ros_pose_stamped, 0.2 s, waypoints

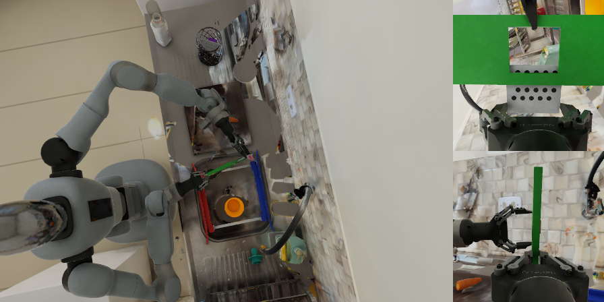R 529 59 162, 96 26 5, 26 -97 0, 12. L 656 88 197, 41 -91 6, 28 7 -96, 92. Camera 537 16 1456, 3 9 -100, 98 -19 1
right_pose: {position: {x: 0.5289, y: 0.0591, z: 0.1622}, orientation: {x: -0.683, y: -0.089, z: -0.718, w: 0.096}}
right_gripper: {position: 0.0120}
left_pose: {position: {x: 0.6557, y: 0.0877, z: 0.1973}, orientation: {x: -0.047, y: 0.686, z: -0.681, w: 0.253}}
left_gripper: {position: 0.0919}

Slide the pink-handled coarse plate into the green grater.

right_pose: {position: {x: 0.5289, y: 0.0591, z: 0.1622}, orientation: {x: -0.684, y: -0.089, z: -0.718, w: 0.097}}
right_gripper: {position: 0.0000}
left_pose: {position: {x: 0.6506, y: 0.0866, z: 0.1957}, orientation: {x: -0.048, y: 0.686, z: -0.681, w: 0.252}}
left_gripper: {position: 0.0500}
